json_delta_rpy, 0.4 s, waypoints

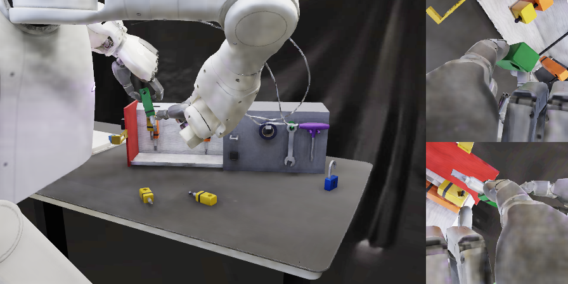R 395 -96 157, -13 92 -36, -97 -5 22, 28, tips -43 -81 196, -41 -116 195, -23 -77 97, -3 -80 91, 15 -86 82. L 400 -43 202, 46 27 -85, 54 -84 3, 23, tips -41 83 196, -41 114 196, -20 77 100, 0 78 93, 19 82 85. Camera -416 -695 397, 84 46 -29, 48 -87 0

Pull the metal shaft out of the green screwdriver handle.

{"right": {"position": {"x": -2.1, "y": 29.2, "z": -11.6}, "rotation": {"roll": -0.9, "pitch": -2.2, "yaw": 1.0}, "grip": 0.28, "thumb": {"thumb_x": -0.1, "thumb_y": 0.2, "thumb_z": 0.1}, "index": {"index_x": -0.2, "index_y": -0.4, "index_z": 0.1}, "middle": {"middle_x": 0.1, "middle_y": 0.1, "middle_z": 0.1}, "little": {"little_x": -0.1, "little_y": -0.1, "little_z": -0.1}}, "left": {"position": {"x": 0.1, "y": 0.1, "z": -0.1}, "rotation": {"roll": 0.0, "pitch": -0.1, "yaw": -0.1}, "grip": 0.00, "thumb": {"thumb_x": 0.0, "thumb_y": -0.1, "thumb_z": 0.0}}}
